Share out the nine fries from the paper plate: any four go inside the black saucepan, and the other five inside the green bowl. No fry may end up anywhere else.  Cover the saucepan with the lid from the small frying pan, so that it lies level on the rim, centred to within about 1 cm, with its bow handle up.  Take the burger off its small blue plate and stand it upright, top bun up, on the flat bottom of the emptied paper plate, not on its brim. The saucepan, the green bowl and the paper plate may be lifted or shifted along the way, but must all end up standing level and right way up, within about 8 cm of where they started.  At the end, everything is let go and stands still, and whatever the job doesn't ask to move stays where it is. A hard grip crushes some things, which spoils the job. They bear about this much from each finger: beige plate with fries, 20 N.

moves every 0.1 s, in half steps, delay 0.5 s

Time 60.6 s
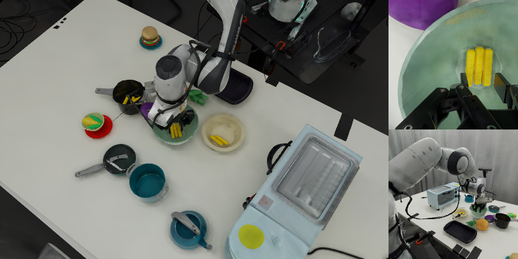C562 R486734371499600499598501522040e547608457

R646494484482424492500
R659512477478426495500
R649532479479432497500
R633546483481438498500
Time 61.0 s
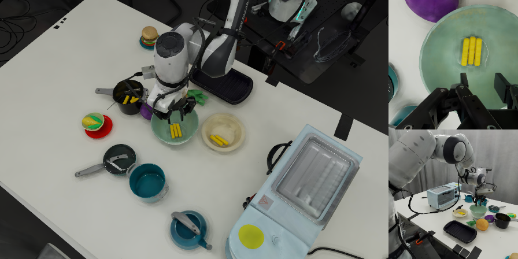C562 R489714371499600497595502532041e550597461

R592550490485454499500
R558548495488466501500
R527538494490478500500
R512530491492486500500
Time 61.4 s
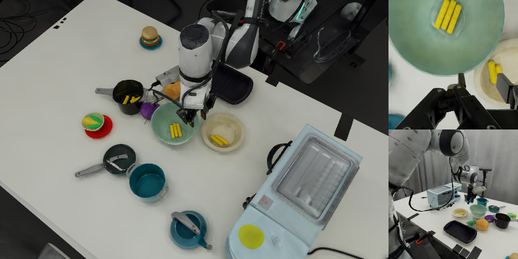C562 R512714366505599488575504566045e553590465

R501520487494492499500
R495514487
R493510485
R493508485
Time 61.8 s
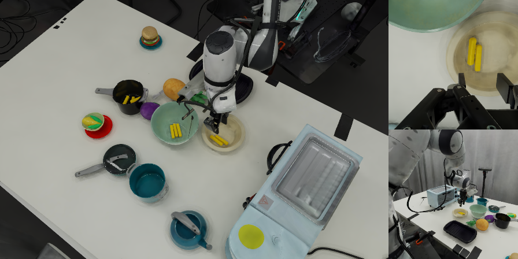C562 R526721366508598484559508580045e554589465

R493508485
R493508485
R493508485
R493506487
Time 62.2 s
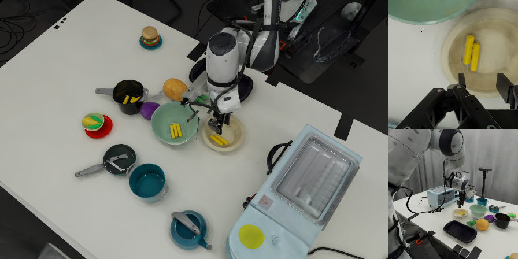C562 R527723366508598483556509582045e553589465

R493502489
R496500491
R497498495
hold
